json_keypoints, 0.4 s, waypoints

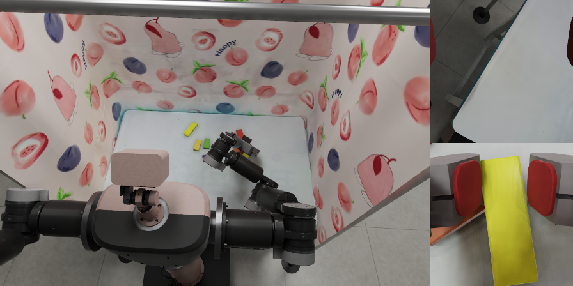R 504 -307 47, 42 -29 -86, -56 -83 0, 29. L 262 479 362, 58 -5 -82, 46 -80 38, 104. Camera -209 -175 1231, 53 3 -85, 6 -100 0
{"right": {"points": [452.6, -272.1, 149.6, 517.3, -286.5, 46.6, 489.8, -326.7, 46.5]}, "left": {"points": [193.3, 485.2, 459.8, 291.2, 429.3, 385.3, 233.7, 529.2, 338.6]}}

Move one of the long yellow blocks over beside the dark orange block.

{"right": {"points": [420.9, -296.8, 129.3, 481.8, -330.5, 28.6, 445.3, -361.9, 28.5]}, "left": {"points": [193.3, 485.2, 459.8, 291.6, 428.6, 385.6, 233.3, 529.9, 338.3]}}
